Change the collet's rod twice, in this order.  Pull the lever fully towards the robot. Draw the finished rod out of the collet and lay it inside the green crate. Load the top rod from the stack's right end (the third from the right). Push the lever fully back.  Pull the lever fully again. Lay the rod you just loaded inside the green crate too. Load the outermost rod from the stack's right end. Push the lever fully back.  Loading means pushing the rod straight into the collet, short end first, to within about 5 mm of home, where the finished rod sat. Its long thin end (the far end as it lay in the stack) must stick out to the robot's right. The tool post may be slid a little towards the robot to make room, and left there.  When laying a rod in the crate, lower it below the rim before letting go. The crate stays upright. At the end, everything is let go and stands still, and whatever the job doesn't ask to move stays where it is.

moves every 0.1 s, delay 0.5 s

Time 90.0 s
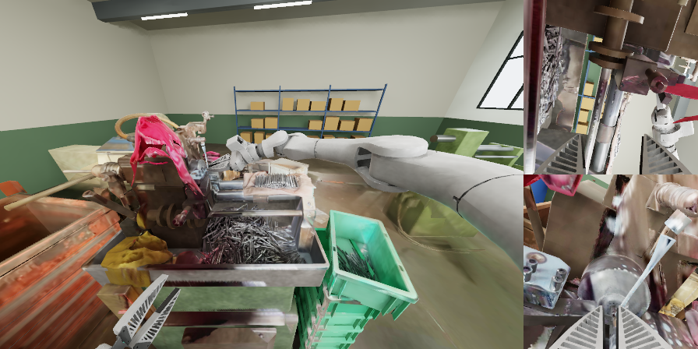C527 R442568407409538516499459591012e572539323 L440611310528492596479402498058e423555171 E500527

hold
hold
hold
hold
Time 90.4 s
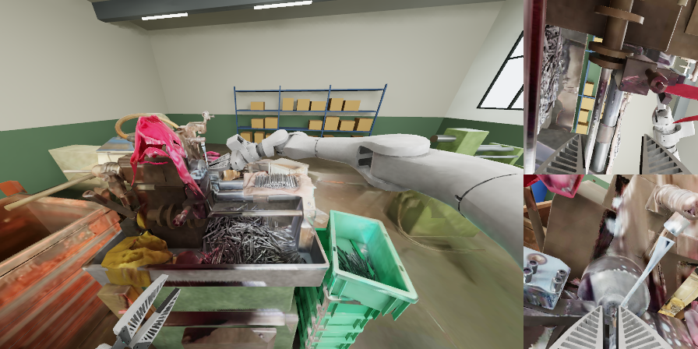C527 R442568407409538516499459591012e572539323 L440611310528492596479402498058e423555171 E500527

L499501503500502503500e497500501
L495503509500505512500e492502504
L488506517501508525500e486504507
L476505526503509537500e482507511
L458501536504508546500e479508514
L438491544505506552500e477509516
L420475549507503555500e477509518
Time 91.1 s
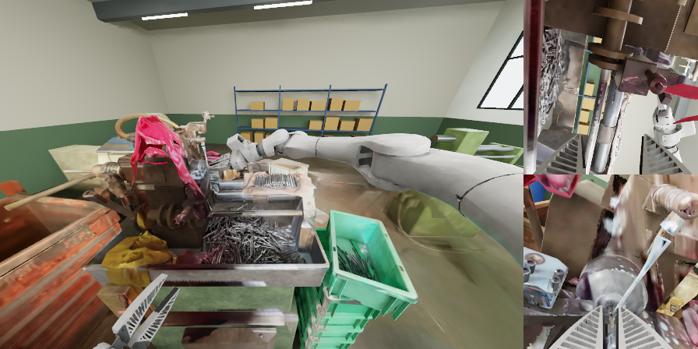C527 R442568408409538516499459591012e572539323 L438612311531495595486401499058e421555172 E500527

L407455550509499556500e479509518
L402433547511495554500e482507517
L408417539512492549500e485506515
L422412529511491541500e488505512
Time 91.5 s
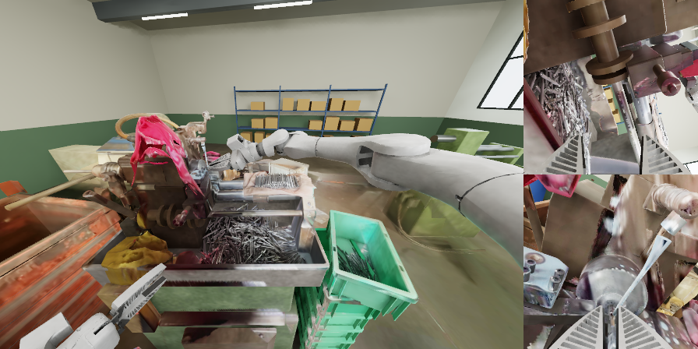C527 R442568408409538516499459591012e572539323 L420614323538514591547412494058e414557177 E500527

L443423518510492531500e491504509
L468449510507495519500e495503506
L489477504503498507500e498502503
L499493502
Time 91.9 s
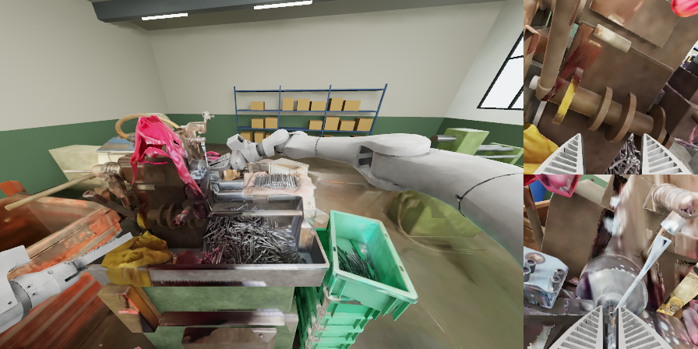C527 R442568408409538516499459591012e572539323 L380590341516524596595471492058e407559182 E500527

L501499501
hold
hold
hold
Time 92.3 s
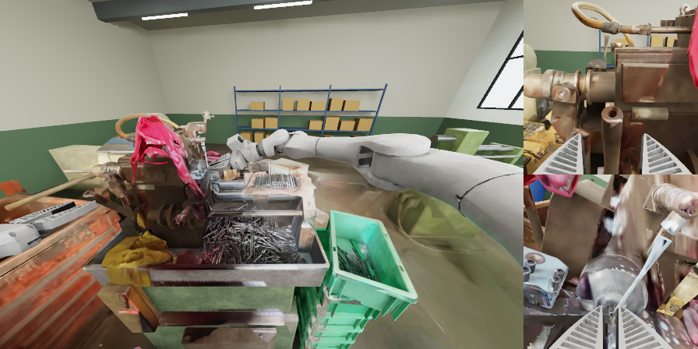C527 R442568408409538516499459591012e572539323 L363569345502517599600501498058e405560185 E500527

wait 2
L500502515e490502510
L500506541e475505528
L500507547e472505533
L500501527e484502520
L499498508
hold
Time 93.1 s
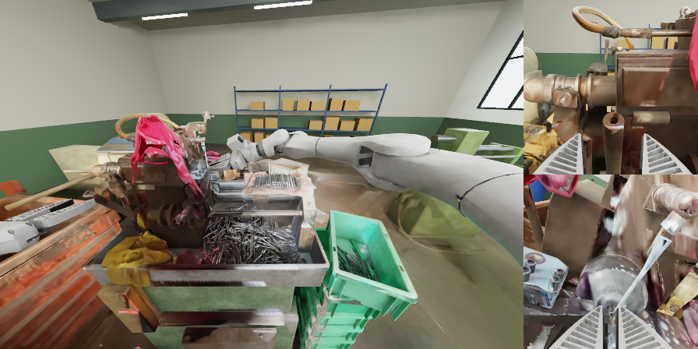C527 R442568408409538516499459591012e572539323 L364569347501517599600501499058e403560187 E500527

L498501500
L498501500
L498501500
hold
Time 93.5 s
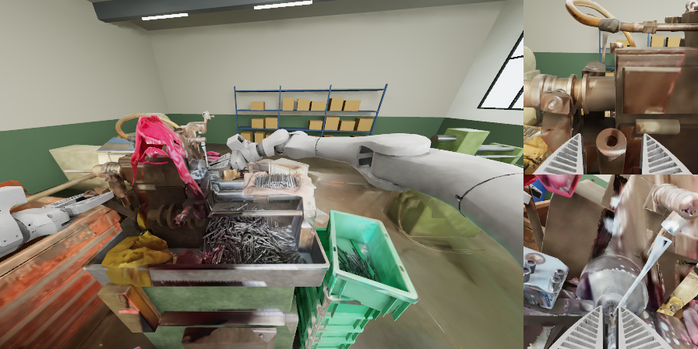C527 R442568408409538516499459591012e572539323 L365570359502517599600501498058e397561195 E500527

hold
L500500500500500500460
L500500500500500500460
L500500500500500500460
L499500500500500501471
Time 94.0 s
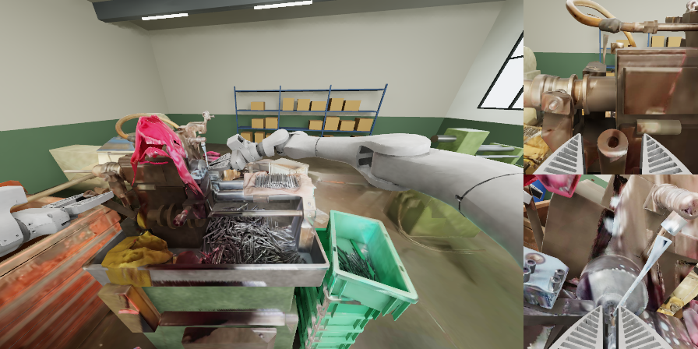C527 R442568408409538516499459591012e572539323 L364571359502517599600501498058e397561195 E500527

L499500500500500501471
L499500499500500500471
hold
hold
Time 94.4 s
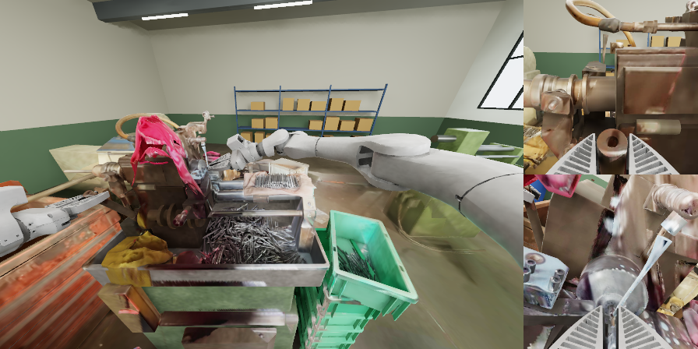C527 R442568408409538516499459591012e572539323 L364571359502517599600501498030e396561195 E500527

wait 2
L499498505496500500490
L499496510493500500490
L499495513491500500490
L499495513491500500490
L499497508495500501490
L499498507496499501490
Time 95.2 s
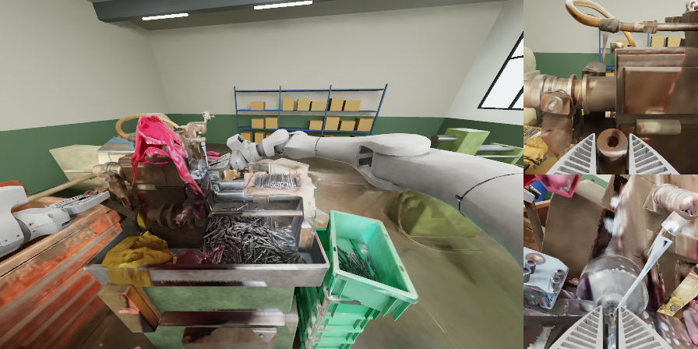C527 R442568408409538516499459591012e572539323 L364570360502519598600501498030e395560196 E500527

L499498507495499500490
L499498509494500500490
L499498508494500500490
L499498508494500500490
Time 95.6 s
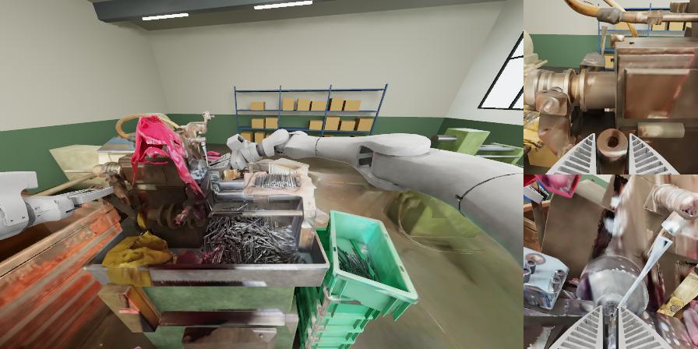C527 R442568408409538516499459591012e572539323 L364569365502529596600501497030e389554202 E500527

L499498507495500500490
L499498505497500500490
L499499504497499500490
L499499504497499500490
